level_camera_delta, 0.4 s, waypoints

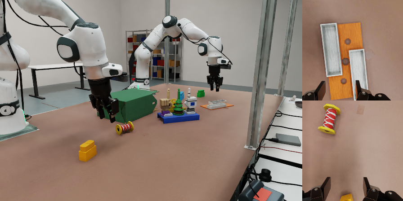R -173 268 797, 10 97 21, 79 5 -62, 59. L 438 278 1442, 8 100 0, 39 -3 -92, 54. Camera 397, 0 24 97, 100 0 0

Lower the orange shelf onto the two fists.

R447491440492475500501 L523554506502491506501
